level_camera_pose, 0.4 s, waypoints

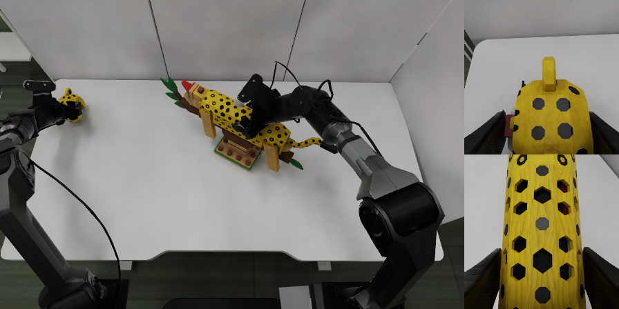R 41 658 422, -56 77 32, 50 0 86, 62. L -501 796 548, 1 68 74, 100 1 -2, 61. Camera 856, 1 90 43, 100 -2 0
R510664355444577532550500586062 L375699387501568574600501498061

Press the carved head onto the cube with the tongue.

R510666355444577532550500587021 L375699387501568573600501498021
